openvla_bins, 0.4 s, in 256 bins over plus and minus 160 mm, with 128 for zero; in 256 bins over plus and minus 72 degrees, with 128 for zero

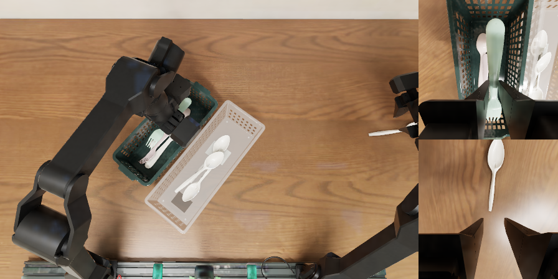R 479 -43 671, 9 24 97, 21 94 -26, 30. L -102 -44 661, 6 21 98, 77 61 -18, 11. Camera 753, 0 -27 -96

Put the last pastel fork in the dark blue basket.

165 130 168 128 131 134 94 128 128 129 128 127 128 0
